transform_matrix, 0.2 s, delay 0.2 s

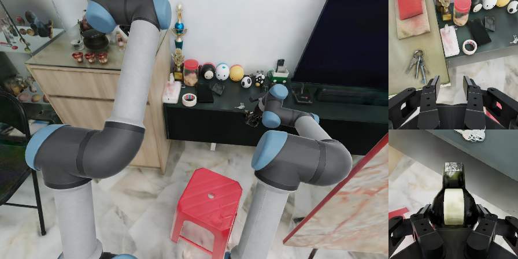R 787 -239 175, 31 16 -94, 50 -87 2, 67. L 730 317 611, 45 -10 -89, -21 -98 0, 36. Camera -64 55 963, 68 3 -73, 8 -100 3
right matrix: 0.809 0.500 0.309 0.787 0.476 -0.866 0.156 -0.239 0.346 0.021 -0.938 0.175; gripper: 0.067
left matrix: 0.871 -0.207 0.445 0.730 -0.183 -0.978 -0.097 0.317 0.456 0.003 -0.890 0.611; gripper: 0.036

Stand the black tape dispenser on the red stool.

right matrix: 0.535 0.826 0.178 0.637 0.780 -0.564 0.272 -0.187 0.325 -0.006 -0.946 0.108; gripper: 0.027
left matrix: 0.871 -0.207 0.445 0.730 -0.183 -0.978 -0.097 0.316 0.456 0.003 -0.890 0.611
